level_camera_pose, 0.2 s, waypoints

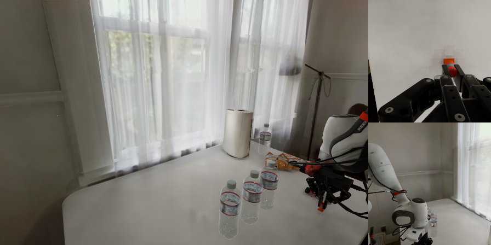R 513 500 554, 0 100 -1, -55 1 83, 12. Camera 536, 0 29 96, 100 1 0
R628625389500600499445501583012

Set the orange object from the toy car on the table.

R627627389500600500445500583000
